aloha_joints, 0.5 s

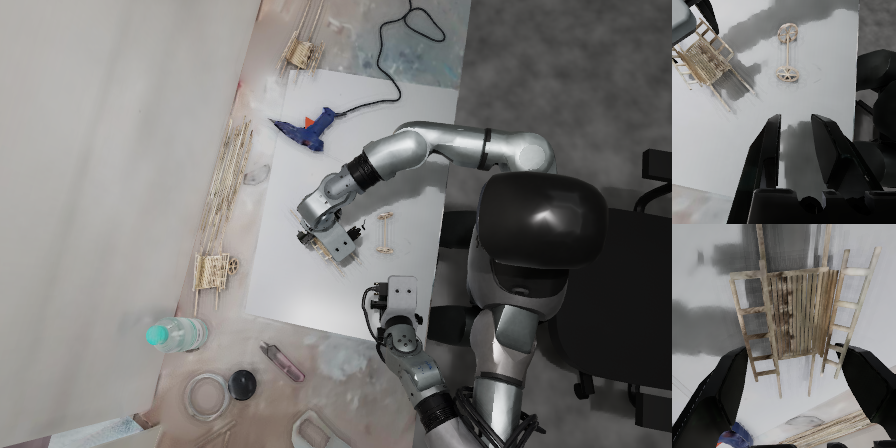R joints -103 -17 98 47 12 -9 71, 327 -11 49, -1 -1 -100, 64 77 -2, 70. L joints -25 106 -35 -50 -60 16 -23, 158 84 102, 13 -68 -72, -98 -18 -1, 25. Camera 249 185 978, 5 -22 -97, -98 -22 0
[-0.439, 1.853, -0.617, -0.876, -1.042, 0.280, -0.404, 0.30, -1.790, -0.304, 1.703, 0.821, 0.216, -0.151, 1.237, 0.85]

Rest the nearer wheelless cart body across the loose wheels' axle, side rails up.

[-0.439, 1.852, -0.617, -0.876, -1.042, 0.280, -0.404, 0.32, -1.865, -0.400, 1.680, 0.640, 0.226, -0.278, 1.288, 0.77]
